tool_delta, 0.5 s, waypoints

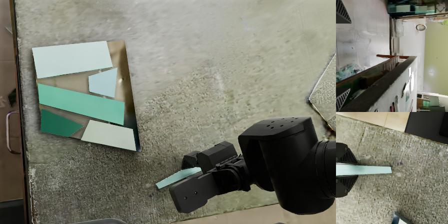R 337 823 52, 0 100 0, -42 0 91, 19. L -292 770 390, 1 30 95, 100 -1 -1, 108. Camera 845, 32 93 20, 95 -33 0

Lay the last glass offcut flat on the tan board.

R502499500501500500491
